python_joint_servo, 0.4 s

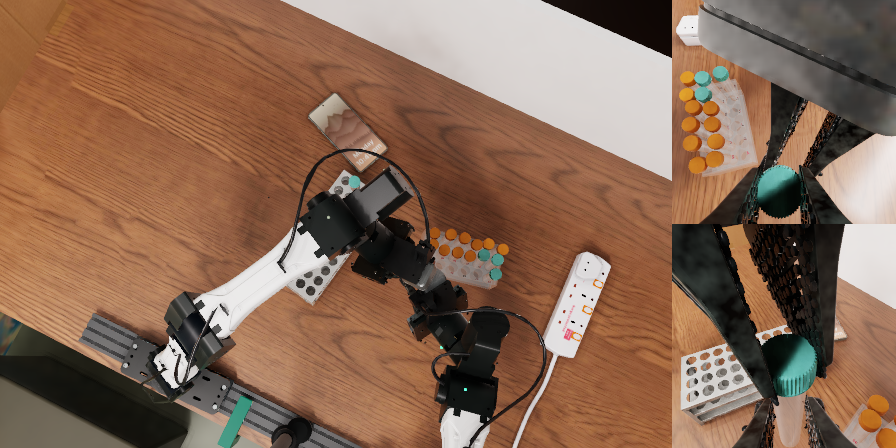R joints 11 75 47 -3 -44 -22, 333 -62 232, 47 80 -37, 86 -51 -1, 14. L joints -29 114 118 -73 40 57, 338 -56 272, -5 -68 -73, -100 5 2, 20. Camera 159 -11 1470, 16 8 -98, 44 -90 0
right.servo_j([0.198, 1.312, 0.814, -0.046, -0.775, -0.389])
right.gripper.move(0.014)
left.servo_j([-0.514, 1.981, 2.057, -1.274, 0.693, 0.988])
left.gripper.move(0.020)

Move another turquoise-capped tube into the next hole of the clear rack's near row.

right.gripper.move(0.009)
left.servo_j([-0.514, 1.982, 2.061, -1.276, 0.693, 0.988])
left.gripper.move(0.032)
